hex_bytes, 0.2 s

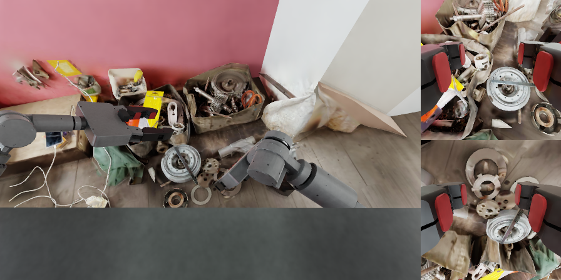R 76 830 307, -18 97 17, -71 0 -71, 105. L -207 681 484, 63 63 45, 58 0 -82, 106. Base. Camera 962, 0 86 51, 100 0 0

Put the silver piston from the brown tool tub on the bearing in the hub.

80080080080080080001C80080080080080080000D8797F77D0
